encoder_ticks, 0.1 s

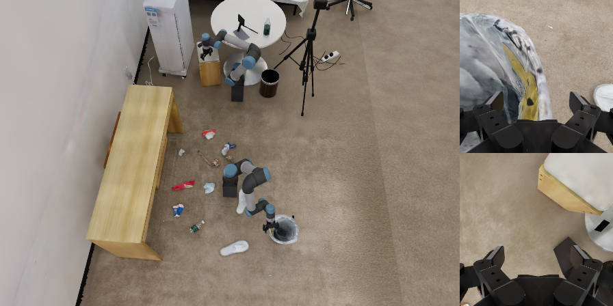R joints -205 -118 115 -90 -91 18, 330 -608 627, 3 -2 -100, -67 -74 0, 85. L joints -59 -51 122 -191 -98 14, -397 1061 273, -13 49 -86, 96 26 0, 85. Camera -81 1750 3136, 3 -45 -89, -100 -7 0
-279,709,3362,1027,1016,2248,85,1379,1469,3439,-122,931,2207,85

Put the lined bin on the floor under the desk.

-279,709,3362,1027,1016,2248,85,1379,1479,3438,-131,931,2207,85
